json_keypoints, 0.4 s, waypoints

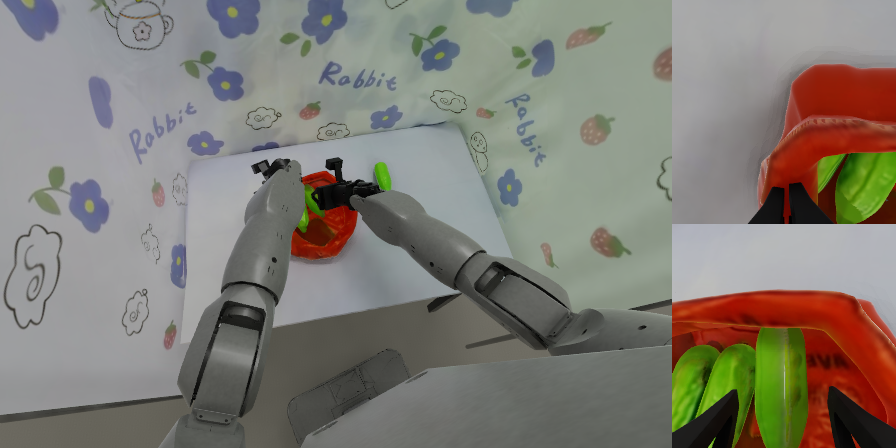R 657 -154 75, 66 34 -67, 8 -92 -39, 56. L 661 -4 112, 25 21 -94, 16 -97 -17, 2. Base. Head -26 65. Camera 180 27 954, 38 -18 -91, -43 -90 0
{"right": {"points": [578.6, -195.1, 155.8, 654.4, -119.3, 89.8, 660.6, -189.3, 60.4]}, "left": {"points": [630.8, -28.7, 225.6, 663.0, -14.4, 110.3, 659.4, 7.1, 114.1]}, "base": [0.0, 0.0, 0.000], "head": [-0.446, 1.139]}

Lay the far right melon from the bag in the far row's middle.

{"right": {"points": [600.2, -172.8, 114.6, 674.3, -95.7, 47.9, 680.1, -165.8, 17.4]}, "left": {"points": [630.7, -28.8, 225.5, 662.7, -13.2, 110.5, 659.5, 6.2, 113.9]}}
